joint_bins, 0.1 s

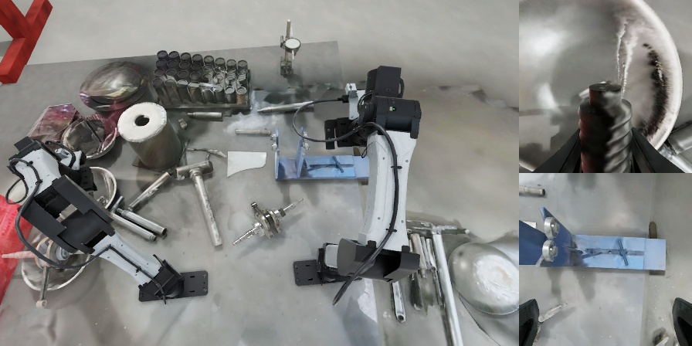R joints -14 77 99 -84 -6 -11, 275 -282 302, 47 -2 -88, -3 -100 1, 98. L joints 43 110 91 -62 4 30, 300 491 99, 16 5 -99, 22 -98 -2, 33. Camera -116 -34 873, 48 -2 -88, -9 -100 -2

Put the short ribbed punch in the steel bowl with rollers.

128 128 128 128 128 128 255 130 135 132 130 128 131 0
